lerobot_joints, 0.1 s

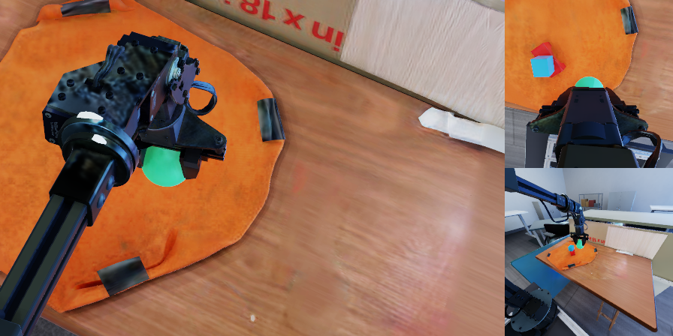R joints 9 1 16 1 71 -6, 289 43 111, 0 2 -100, 25 -97 -2, 35. Camera 99 -131 743, 31 16 -94, 45 -89 0
{"j1.pos": 9.2, "j2.pos": 0.8, "j3.pos": 16.4, "j4.pos": 0.8, "j5.pos": 71.4, "j6.pos": -6.3, "grip.pos": 63}

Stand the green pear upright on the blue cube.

{"j1.pos": 16.6, "j2.pos": 2.0, "j3.pos": 12.9, "j4.pos": 0.0, "j5.pos": 73.6, "j6.pos": 0.4, "grip.pos": 18}
